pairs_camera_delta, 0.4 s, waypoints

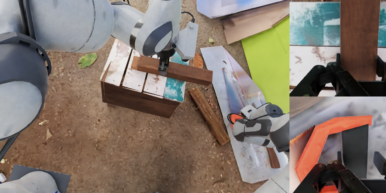R 562 198 1122, 8 41 91, -25 89 -38, 57. L 83 -116 796, 10 42 90, -21 90 -39, 55. Camera 732, 18 -31 -93

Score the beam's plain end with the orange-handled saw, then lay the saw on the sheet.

R: position x=+1 y=+0 z=+4 rotation rx=+0.1 ry=+0.7 rz=-0.5 grip=-1 | L: position x=+1 y=+1 z=+0 rotation rx=+0.3 ry=-0.4 rz=+0.1 grip=-40
